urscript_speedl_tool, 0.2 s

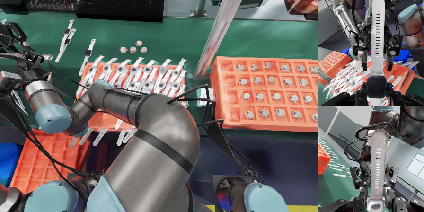R -471 451 373, -62 10 78, 64 -51 58, 40. L -485 476 411, 77 45 -46, -64 51 -57, 35. Camera 737, 0 92 39, 100 1 0

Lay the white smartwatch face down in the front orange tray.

speedl(in_tool([0.003, 0.001, 0.007, 0.00, 0.00, 0.00]), a=5) # right
rq_move(149) # right
speedl(in_tool([0.000, 0.000, 0.000, 0.00, 0.00, 0.00]), a=5) # left
rq_move(225) # left
